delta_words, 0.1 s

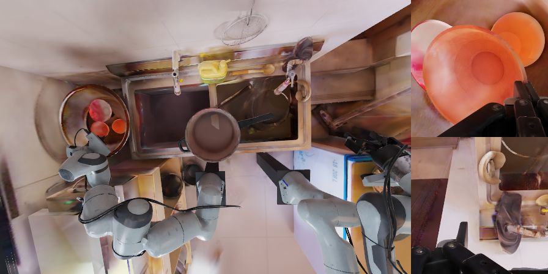R 529 643 -61, -4 88 47, -100 -2 -4, 88. L -713 925 -126, -17 92 36, 40 40 -83, 3. Camera 1314, -8 99 -12, 100 8 0

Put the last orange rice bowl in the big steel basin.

R open 1 L left 38 down 33 near 7 tipnear 1 ccw 10 tipleft 1 close 3
